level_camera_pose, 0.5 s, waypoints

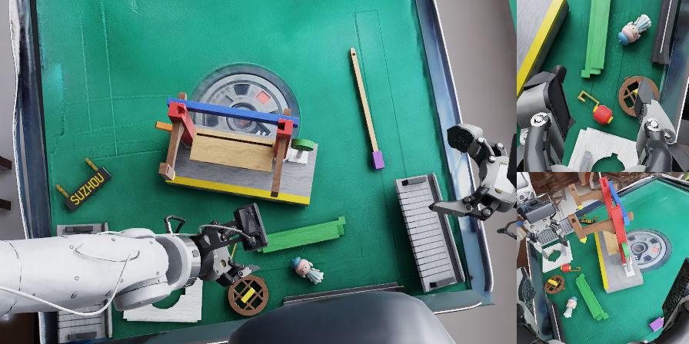R 260 810 151, -94 14 30, 32 22 92, 120. L -20 990 37, 62 77 14, 31 -7 -95, 58. Camera 1147, 0 98 17, 100 0 0
R565702288406514530532522592120 L495747259562577514531493405058

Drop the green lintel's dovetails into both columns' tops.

R570703286406498535533527590121 L523777267548587512520503402056
